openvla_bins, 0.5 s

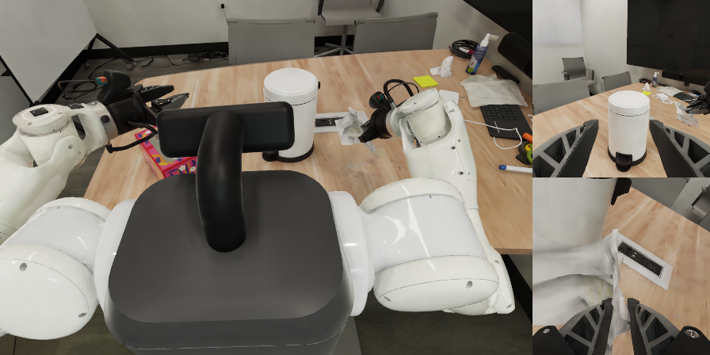R 283 -148 871, -19 -11 98, 80 -59 9, 13. L -197 -179 665, 66 -47 59, 75 45 -48, 49. Camera 749, -3 -68 -73

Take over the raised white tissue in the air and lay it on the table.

167 148 167 110 152 115 1 128 128 128 128 128 128 155
